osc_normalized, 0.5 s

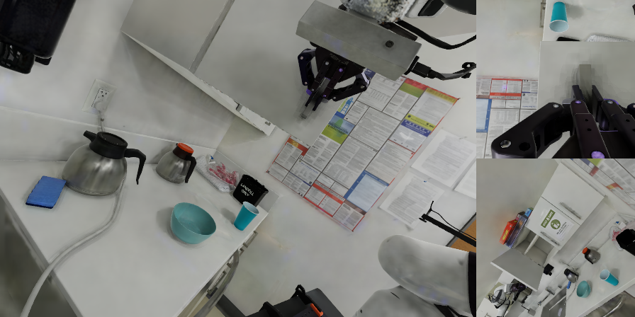R 309 321 552, 43 -67 -61, 84 54 -1, 13. Camera 54 670 431, 71 -69 -15, -53 -66 53

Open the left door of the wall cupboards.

[-0.005, 0.004, -0.001, -0.002, 0.001, -0.006, 1.00]
